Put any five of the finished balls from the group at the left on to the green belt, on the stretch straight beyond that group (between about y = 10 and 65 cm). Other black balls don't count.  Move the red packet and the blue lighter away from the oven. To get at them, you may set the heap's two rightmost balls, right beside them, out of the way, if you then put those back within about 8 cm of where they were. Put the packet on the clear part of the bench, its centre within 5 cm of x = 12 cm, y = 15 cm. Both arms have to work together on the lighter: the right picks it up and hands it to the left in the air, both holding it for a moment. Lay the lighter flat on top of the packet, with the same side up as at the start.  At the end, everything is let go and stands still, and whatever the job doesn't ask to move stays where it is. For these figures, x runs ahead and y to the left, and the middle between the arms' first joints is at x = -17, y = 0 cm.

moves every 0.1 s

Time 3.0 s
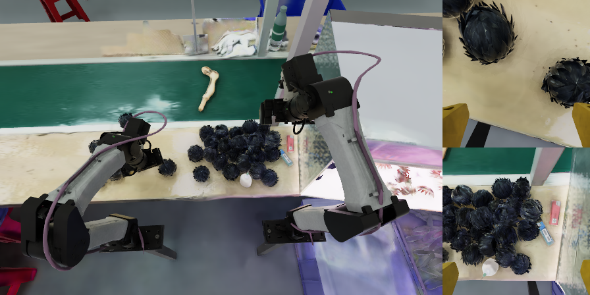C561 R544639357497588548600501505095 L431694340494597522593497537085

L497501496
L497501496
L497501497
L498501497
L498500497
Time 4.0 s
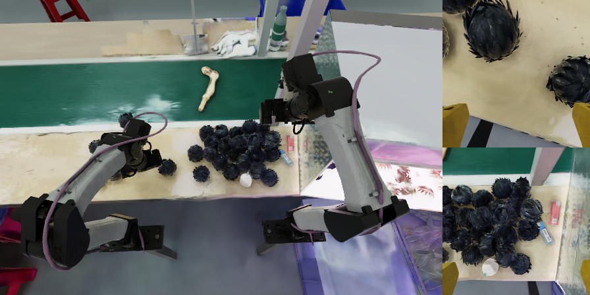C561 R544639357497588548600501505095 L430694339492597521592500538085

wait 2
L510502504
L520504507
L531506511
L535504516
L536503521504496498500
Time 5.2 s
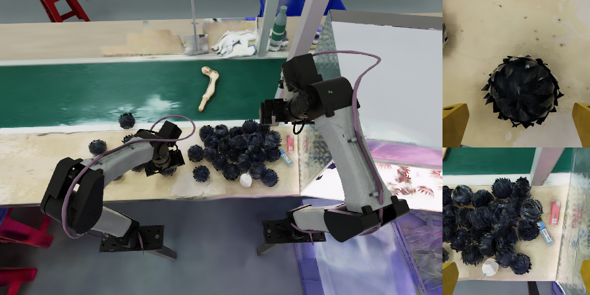C561 R544639357497588548600501505095 L446707344492598518593501537085

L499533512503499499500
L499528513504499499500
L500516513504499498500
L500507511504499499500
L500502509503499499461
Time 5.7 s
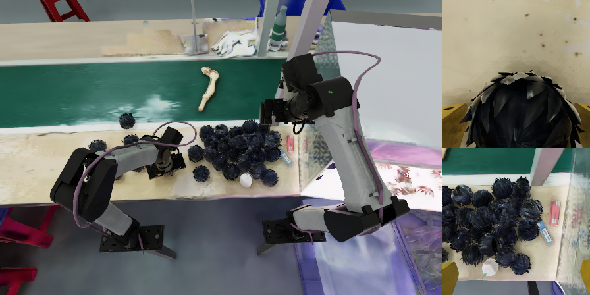C561 R544639357497588548600501505095 L446715346492598519593500538075

L499502505502500500461
L498502503501500500480
L497502503501500500481
L497502502500500500481
L498502502500500500481
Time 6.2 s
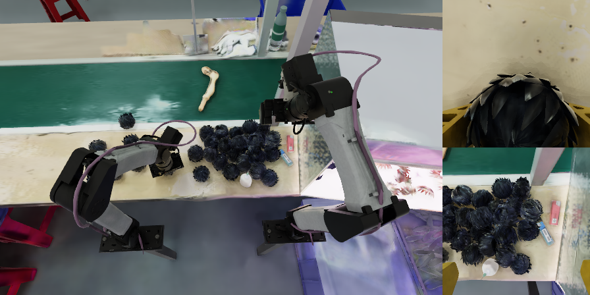C561 R544639357497588548600501505095 L446715347493598521592499538065

L498484501
L499466499
L496446505
L493430512503500500490
L485439518503500500490
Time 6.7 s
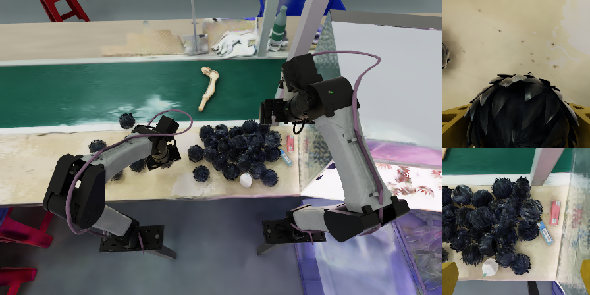C561 R544639357497588548600501505095 L445704349493597522592498539065

L477455517501501502490
L471476517500502503490
L472485519500503503490
L474490525502504502490
L476491530503504501490
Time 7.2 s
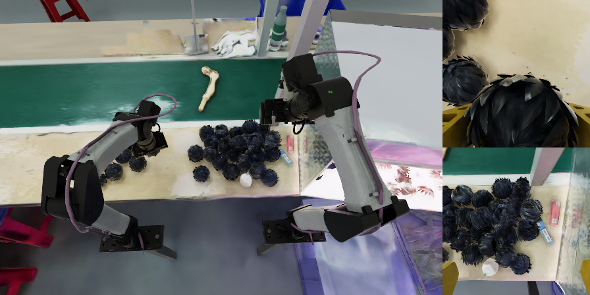C561 R544639357497588548600501505095 L433695357489597523591500541065

L477490534505504501490
L479490537506504500490
L480490538507504500490
L480489539507504499490
L480489539508504499490
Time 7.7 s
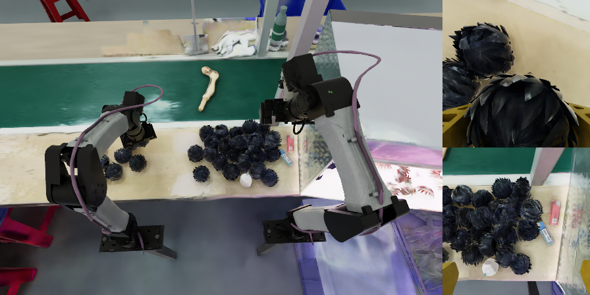C561 R544639357497588548600501505095 L420695369486596525591502542065

L480488541508504499490
L480489541508504499490
L479489541508504499490
L479489541508504499490
L479488540508504500490
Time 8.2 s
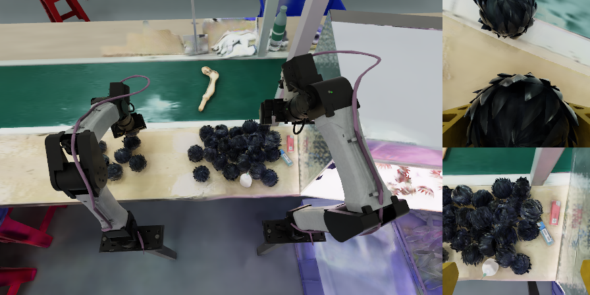C561 R544639357497588548600501505095 L409696381485594529591502541065

L479488541508504500490
L479488541508504500490
L478488541508504499490
L478489541508504499490
L478489540509504499490
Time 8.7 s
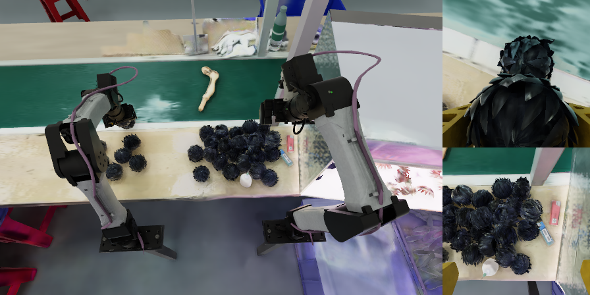C561 R544639357497588548600501505095 L397696393484593534591501541065

L478489540509504500490
L478488541509503500490
L478487542509503500490
L477487542508503500490
L477488540508503500490
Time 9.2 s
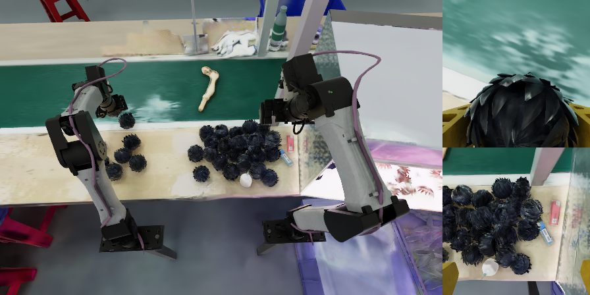C561 R544639357497588548600501505095 L385696406481590539591501541065

L477490538507503500490
L478493535506503500490
L480500533506504499490
L482507531505504499490
L489518524504504499490
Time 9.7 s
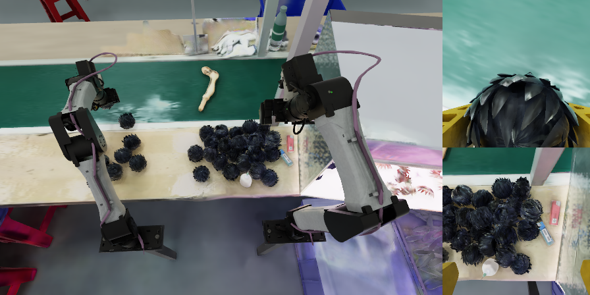C561 R544639357497588548600501505095 L374699417480588543591501540065

L495522520504503499490
L500515515505503499490
L503511514506503499490
L503510512506503499490
L503512512505502499490
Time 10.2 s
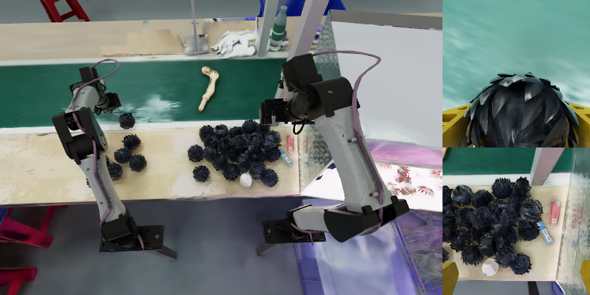C561 R544639357497588548600501505095 L373708419480588543592501540065

L503512511505502498490
L503510510505502498490
L504507509504502498490
L503505510505502499490
L503505510505502499490
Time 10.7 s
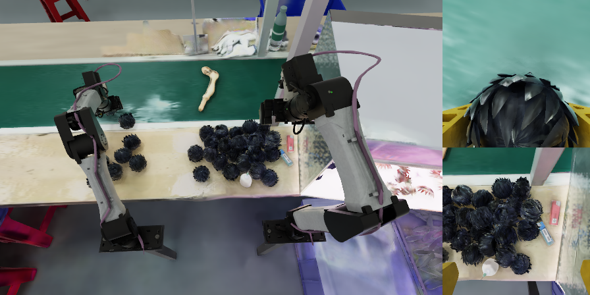C561 R544639357497588548600501505095 L373712419480588544592501539065

L504506509504502498490
L503505509504502498490
L503502509504502498520
L504500509504502498520
L504498508503502498516
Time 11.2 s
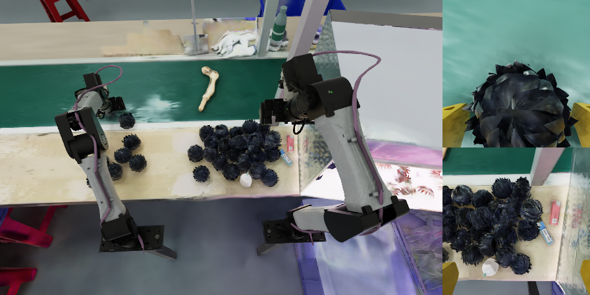C561 R544639357497588548600501505095 L373714420480587545592501539084

L504499507503502498500
L504499507503502498500
L504499507503502498500
L504499506502502499500
L503500504
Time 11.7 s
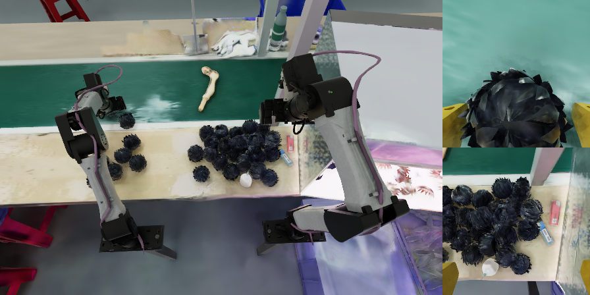C561 R544639357497588548600501505095 L373715421482587546592499538084

L502499504
L501497503
L501497503
L500496503
L500496503
L500497502
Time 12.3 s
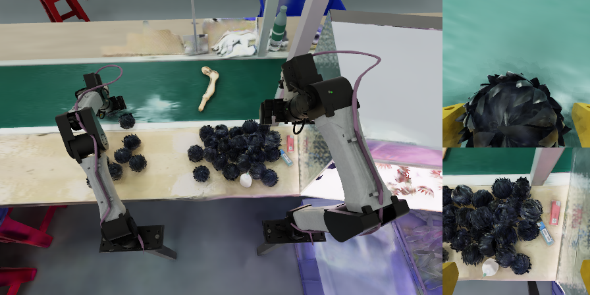C561 R544639357497588548600501505095 L373714421482587547593499538084

hold
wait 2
L500487499
L500475499
L500459492499500499500
L500447484498501499500
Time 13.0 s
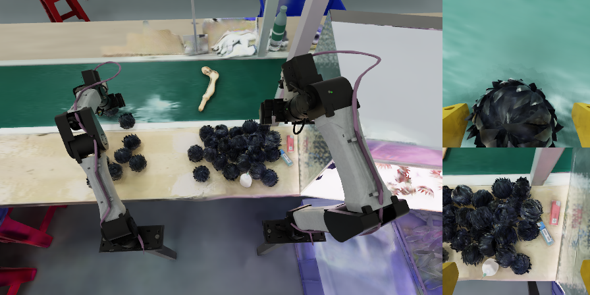C561 R544639357497588548600501505095 L373711422482586547593499538084

L502453470496502498500
L500455461496503499500
L498465454495503498500
L498479449493503498500
L499489448492504497500
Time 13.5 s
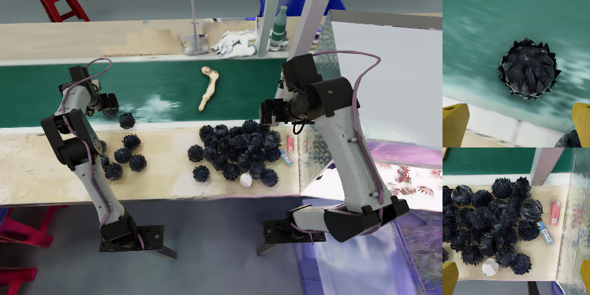C561 R544639357497588548600501505095 L373700409486590542594499534084

L501492448492504497500
L502489450493505497500
L501485452494505498500
L502484452494505498500
L502485451494505498500
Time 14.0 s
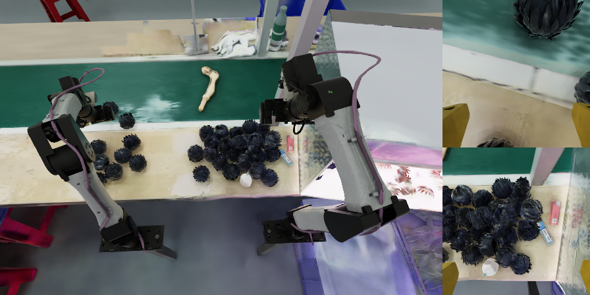C561 R544639357497588548600501505095 L373699392490594533595500530084

L503488449493505497500
L503489450493505497500
L504491462495504497500
L505491466495503497500
L506492469496503497500
